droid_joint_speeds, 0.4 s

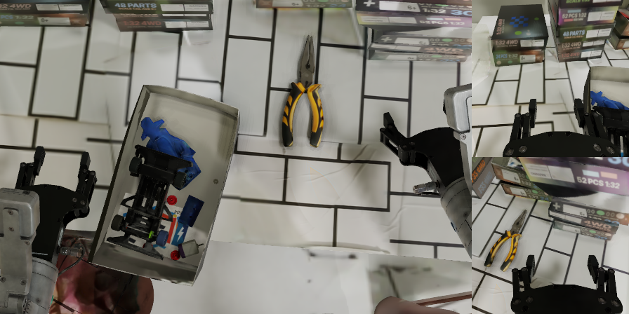R joints -7 20 -1 -124 27 62 -9, 461 -237 125, 79 11 -61, 13 -99 0, 69. L joints 23 11 -1 -124 -6 32 -11, 446 209 121, 92 -19 -35, -21 -98 -1, 49. Camera 271 10 1021, 18 -2 -98, -9 -100 0

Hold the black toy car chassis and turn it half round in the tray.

[0.00, 0.00, 0.00, 0.00, 0.00, 0.00, 0.00, 0.00, -0.10, 0.11, 0.18, -0.20, 0.01, 0.62, -0.10, 0.32]
